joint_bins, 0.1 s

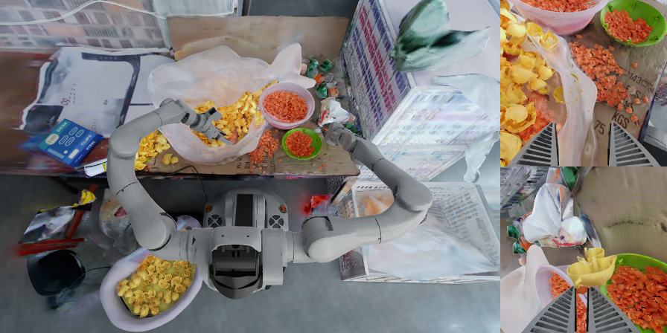R joints 58 -79 -165 -107 -152 16 -13, 651 -402 173, 72 12 -68, -69 25 -68, 14. L joints -25 39 130 -79 -89 32 -35, 609 94 132, 16 -52 -84, -84 -52 16, 66. Camera -143 -42 1268, 46 1 -89, 2 -100 0

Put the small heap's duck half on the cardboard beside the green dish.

103 133 140 132 127 133 153 21 133 120 123 136 130 142 137 140
